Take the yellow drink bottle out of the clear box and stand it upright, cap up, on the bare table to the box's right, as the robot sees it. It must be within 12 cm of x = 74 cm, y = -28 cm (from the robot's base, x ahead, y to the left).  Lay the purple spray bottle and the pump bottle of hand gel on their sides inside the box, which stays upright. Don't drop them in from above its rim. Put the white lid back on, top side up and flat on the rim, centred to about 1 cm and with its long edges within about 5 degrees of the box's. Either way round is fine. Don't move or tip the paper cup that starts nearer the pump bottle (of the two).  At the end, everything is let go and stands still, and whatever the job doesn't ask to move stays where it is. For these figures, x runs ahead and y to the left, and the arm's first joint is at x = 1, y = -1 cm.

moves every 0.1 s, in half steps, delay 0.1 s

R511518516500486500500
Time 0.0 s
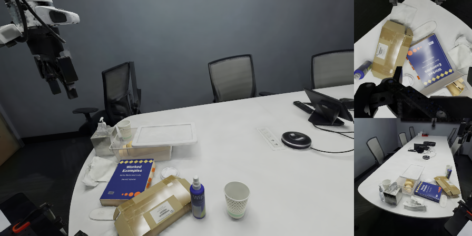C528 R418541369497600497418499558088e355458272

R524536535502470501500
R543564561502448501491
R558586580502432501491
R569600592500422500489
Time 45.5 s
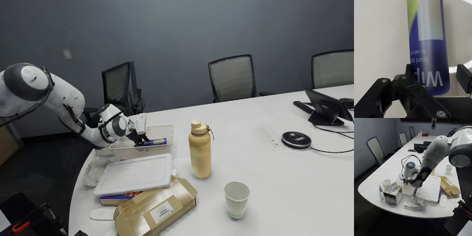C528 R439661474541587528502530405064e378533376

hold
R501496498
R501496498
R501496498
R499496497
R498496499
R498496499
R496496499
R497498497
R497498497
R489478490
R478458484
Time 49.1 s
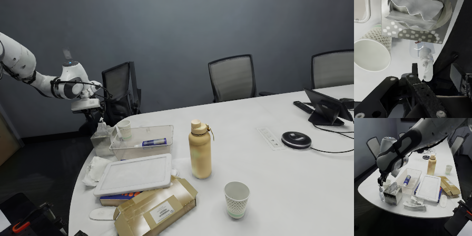C528 R369617495496595530401500487049e360505370

R504496520
R502498513
R500504506
R499506502
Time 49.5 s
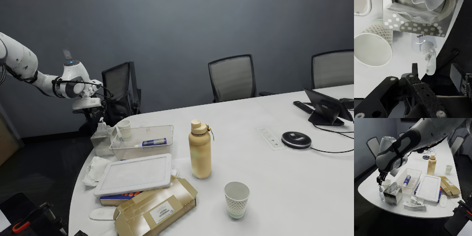C528 R370616498496595531401500488049e361506371

R499504497
R497502495
R497500495
R499498496
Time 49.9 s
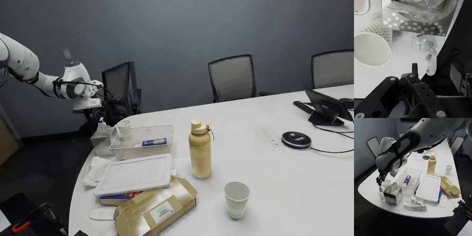C528 R369617499496595532401499488049e361507371

R499498496
R501498496
R501498496
R503498497
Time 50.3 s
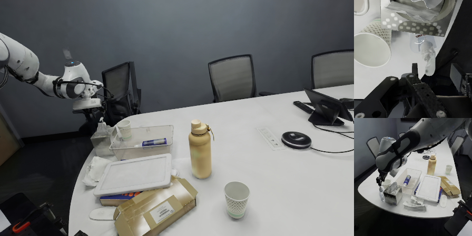C528 R369617498495595531401499487049e361507371

R503498497
R503512505
R502528513
R499548521
R497568528
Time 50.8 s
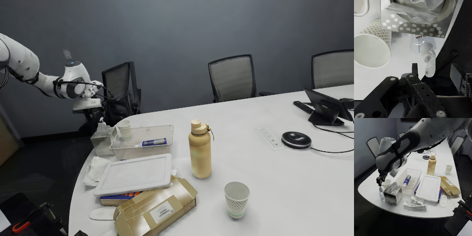C528 R369618498495595530401499487049e361509372

R496580532
R496584537
R496576537
R497566535
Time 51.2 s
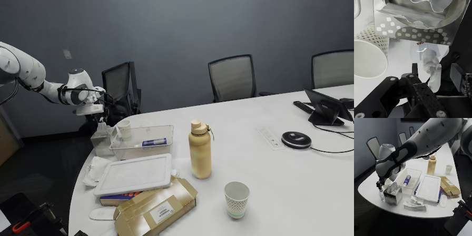C528 R369628501496596529401500487049e362517374

R497550528
R495538522
R495522515
R494512511
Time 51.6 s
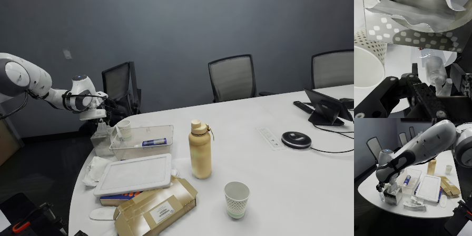C528 R369635503496595530401500487049e363526376

R495506509502500501460
R496504507502500501460
R496504505502500501460
R497506503502500501463
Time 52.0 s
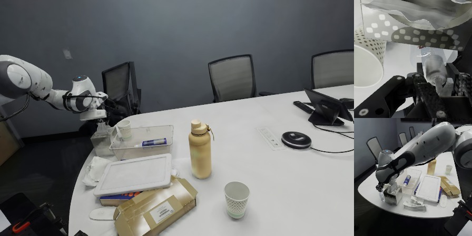C528 R369636504496595530401500487032e363528376

R499506502500500500472
R499506502500500500475
R497484503500500500475
R497464503500500500475
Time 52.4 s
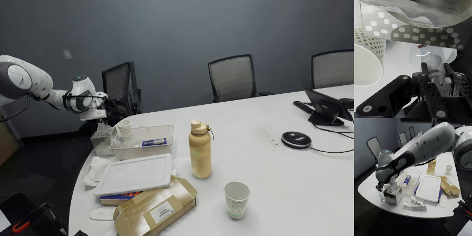C528 R368635505496595531401500487025e363528376

R496430507
R493398508
R493374508
R492362504
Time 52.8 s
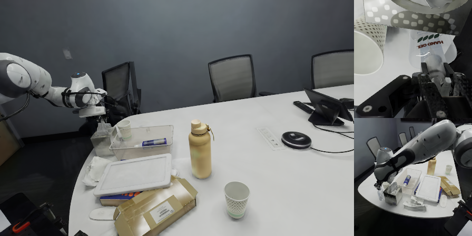C528 R368629507496595532401500487025e363526376

R501360496496496499490
R510364489494494498490
R537370477489484494490
R562374466486472491490
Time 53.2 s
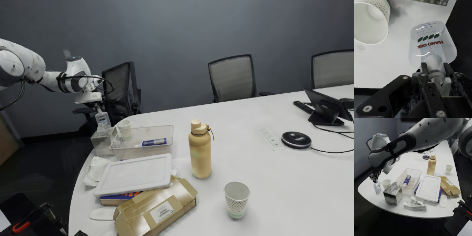C528 R367610510495595531401500485025e364517375

R593378455481458487490
R612378449480448485490
R617398438478440484490
R612416430477434486490
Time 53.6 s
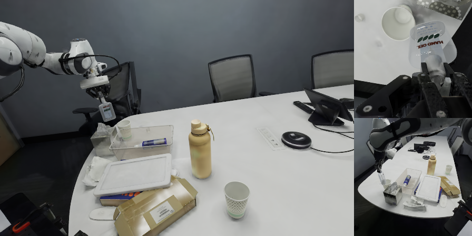C528 R382594505498598522405505468025e370510373

R604452416475430486490
R598480406473428485490
R595508392474424483490
R592528381474422483490
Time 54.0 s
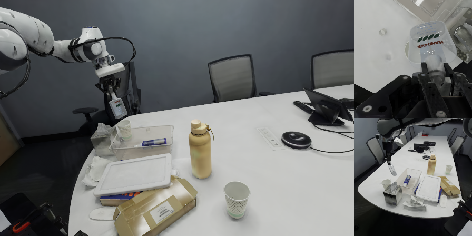C528 R402588494502600509421507439025e378506371

R593536373472420484490
R593534371472420484490
R598526376471422486490
R602522384473422485490
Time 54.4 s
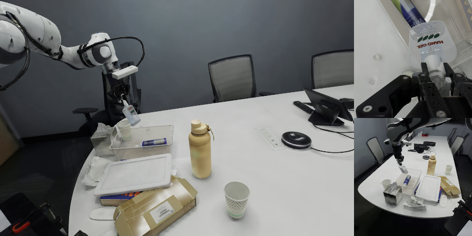C528 R420595478513599495450502413025e382501368

R589528403478430489490
R576536418484436491490
R542542442491454495490
R517544461496468499490
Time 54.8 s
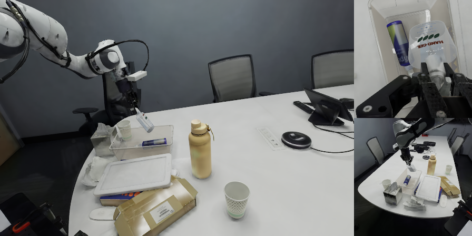C528 R437602465523596487479492402025e386498366

R497526478499480502490
R489508488501486503490
R489494496504490501490
R489490501506492502490
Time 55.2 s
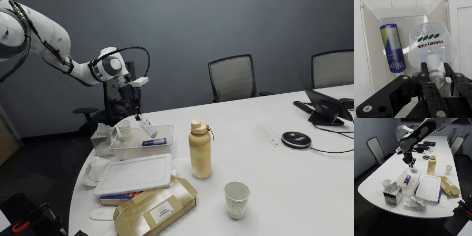C528 R439608461525596486487489402025e386498366

R491490501506494502490
R490490499506494502490
R489490494503494503490
R489492490
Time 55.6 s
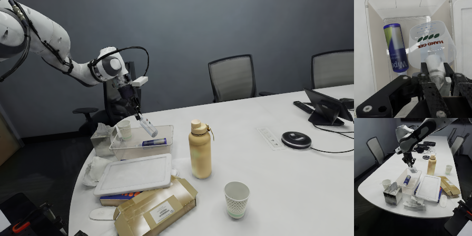C528 R439607462525596488489491401025e386498366

R491496489
R494500492
R497504495
R498504499
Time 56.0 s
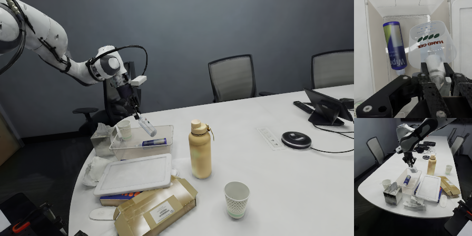C528 R438606461525596489491491401025e386495364

R499504502
R501502504
R501502504
R503500505
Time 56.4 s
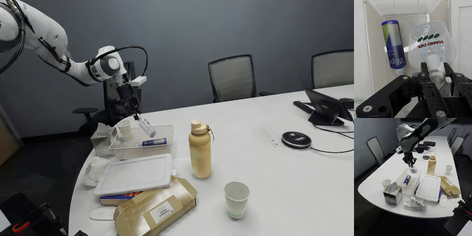C528 R437606460524596489491491401025e386495364

R503500505
R503500503
R503500503
R503500503
R509520505
R515538505
R522568505
R523592506
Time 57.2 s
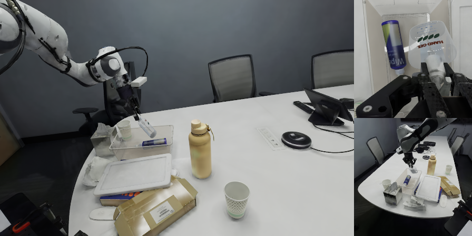C528 R438608460524596489491491401025e386496365

R521606507
R516608509
R508606513
R504602514
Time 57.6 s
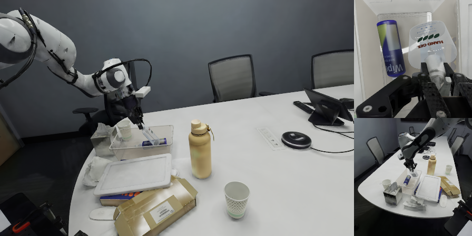C528 R440622459524596488491490401025e388503368

R493594515
R485586514
R470574515
R457564515
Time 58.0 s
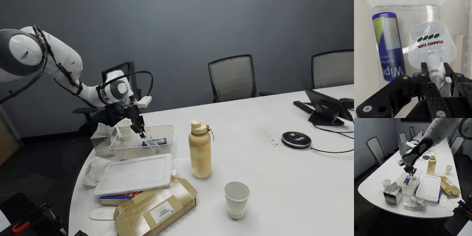C528 R439634460524596488493490401025e388510370

R449556513
R444554511
R443564506
R444570503
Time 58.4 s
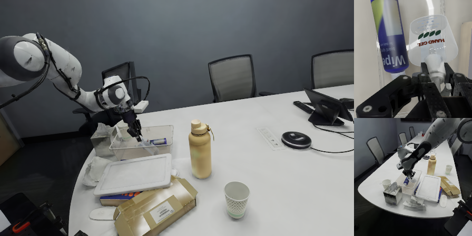C528 R433640461524596489492490401025e386514372

R454576499
R463578498
R472578497
R478576495
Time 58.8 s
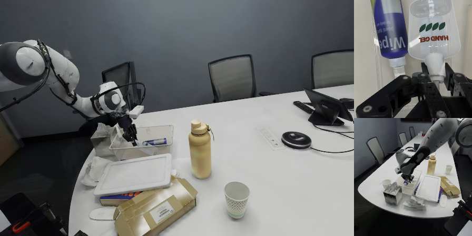C528 R425647461524596489492490401025e384517373

R482574496
R482572496
R484566497
R486560498
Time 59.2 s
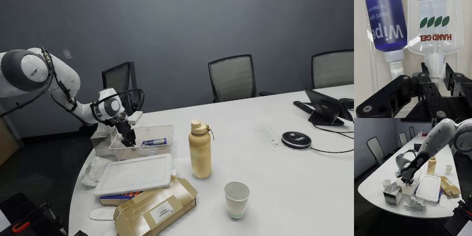C528 R422655460523597489492490401025e383521374

R490546499
R494536500
R497528501501504498521
R498522499501504498521
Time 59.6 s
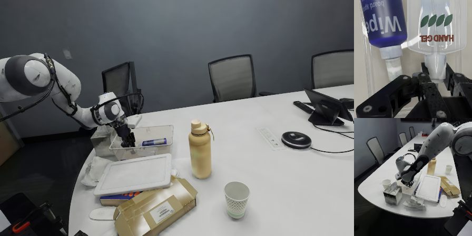C528 R421659460524597489492490401025e382525375

R498520499501504498521
R498520499501504498513
R499516502501502498505
R501510503
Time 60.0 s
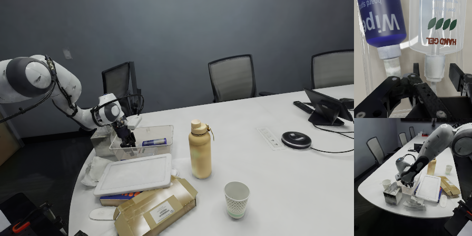C528 R420660460524596489491490401046e382526375

R503504503
hold
hold
hold
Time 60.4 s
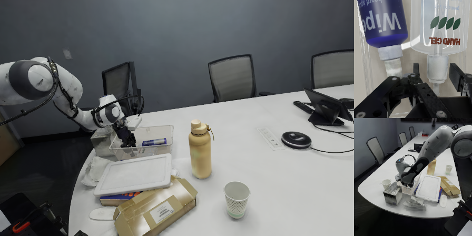C528 R421662460524596489491491401046e383527375

R499498497
R497498497
R497498497
R497498495
R499498496
R499498496
R494476498
R487452500
R482416498
R478384491
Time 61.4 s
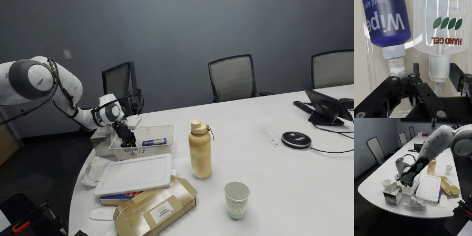C528 R421660462524597490491492401046e383525375

R490362461497500501500
R503354434497500503500
R524356394496500507500
R540364366497498509500
